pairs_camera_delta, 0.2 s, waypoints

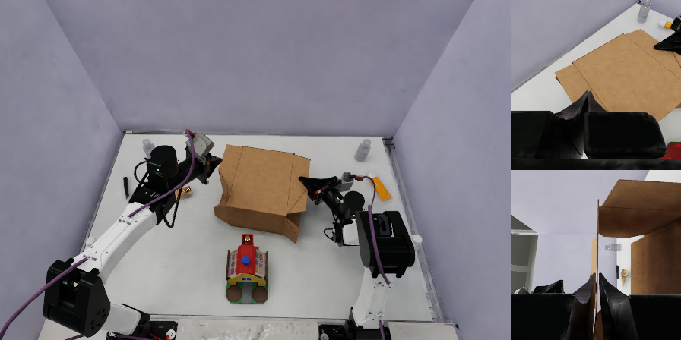R 160 30 990, -53 -71 46, 0 54 84, 3. L -107 -30 877, 69 -48 54, 71 62 -34, 0. Camera 980, -1 -56 -83

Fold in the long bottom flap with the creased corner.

R: position x=-3 y=+5 z=+4 rotation rx=-1.4 ry=-0.9 rz=-1.0 grip=-3 | L: position x=+10 y=-18 z=+65 rotation rx=-12.1 ry=-1.7 rz=+19.7 grip=+1
